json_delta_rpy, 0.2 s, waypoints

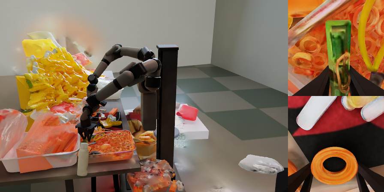R 426 -118 14, 1 0 -100, 32 95 0, 59. L 428 354 60, 0 0 -100, -89 46 0, 25. Base. Camera 282 1784 833, -12 -93 -34, -99 12 0

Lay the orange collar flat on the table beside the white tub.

{"right": {"position": {"x": -1.9, "y": 1.1, "z": 0.0}, "rotation": {"roll": 0.0, "pitch": 0.5, "yaw": 0.0}, "grip": 0.59}, "left": {"rotation": {"roll": -0.1, "pitch": 0.0, "yaw": 0.0}, "grip": 0.18}, "base": {"forward": -0.1, "left": 0.0, "turn_left": 0.0}}
